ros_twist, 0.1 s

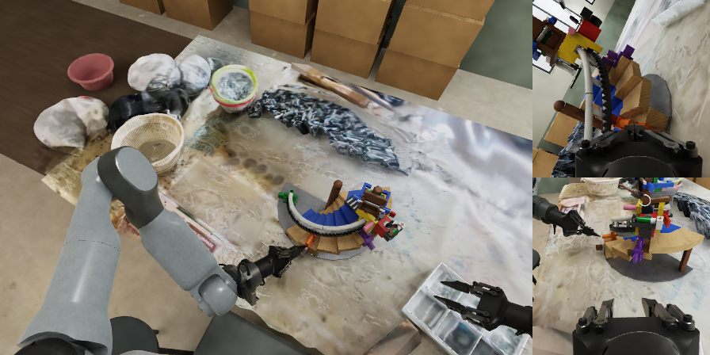R 470 -342 169, 17 77 -62, 98 -21 0, 42. L 462 0 71, 81 -51 -29, -48 -29 -83, 0. Camera 135 -39 949, 47 23 -85, 44 -90 0

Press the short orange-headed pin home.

right_twist: {linear: {x: 0.000, y: 0.000, z: 0.000}, angular: {x: 0.00, y: 0.00, z: 0.00}}
right_gripper: {position: 0.042}
left_twist: {linear: {x: 0.018, y: -0.005, z: 0.004}, angular: {x: 0.00, y: 0.00, z: 0.00}}
left_gripper: {position: 0.000}
